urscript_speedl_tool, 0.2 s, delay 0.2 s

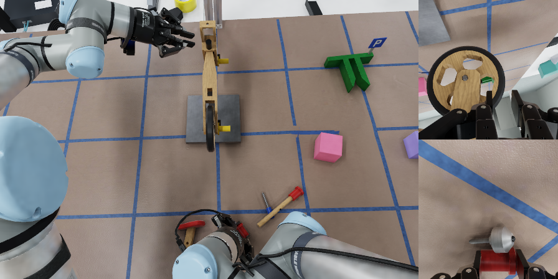R 41 782 80, 30 90 31, -58 -8 81, 39. L -88 599 575, 83 54 16, -3 -24 97, 25. Camera 801, -5 91 41, 100 6 0

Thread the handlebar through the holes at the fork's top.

speedl(in_tool([-0.015, 0.002, -0.035, 0.00, 0.00, 0.00]), a=5) # right
rq_move(255) # right
speedl(in_tool([0.000, 0.000, 0.000, 0.00, 0.00, 0.00]), a=5) # left
rq_move(185) # left
